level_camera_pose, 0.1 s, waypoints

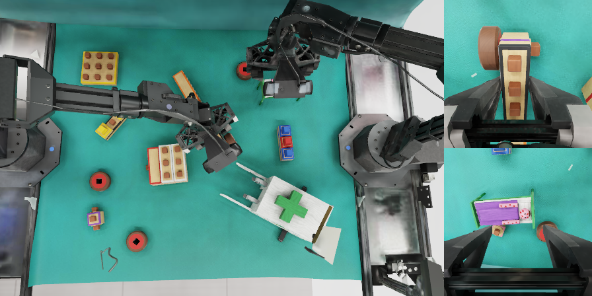R 164 666 297, 10 99 -9, -99 10 -3, 65. L 18 782 180, 26 97 -1, -83 22 -51, 31. Camera 826, 5 98 18, 100 -5 0
R541666324510599491401510497065 L505695295526597499417522449031

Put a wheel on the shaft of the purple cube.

R537668330511599489403508479065 L505695295527596499417522448000
